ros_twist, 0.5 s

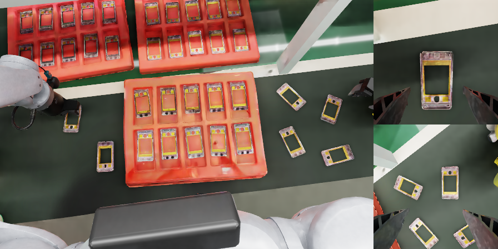R 269 -511 180, 26 7 -96, -53 -82 -21, 67. L 374 329 43, 0 0 -100, -15 -99 0, 65. Camera 88 -18 831, 26 -3 -97, -12 -99 0

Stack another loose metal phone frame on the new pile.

right_twist: {linear: {x: 0.000, y: 0.000, z: 0.000}, angular: {x: 0.00, y: 0.00, z: 0.00}}
right_gripper: {position: 0.066}
left_twist: {linear: {x: 0.000, y: 0.000, z: -0.051}, angular: {x: -0.01, y: 0.00, z: 0.00}}
left_gripper: {position: 0.064}
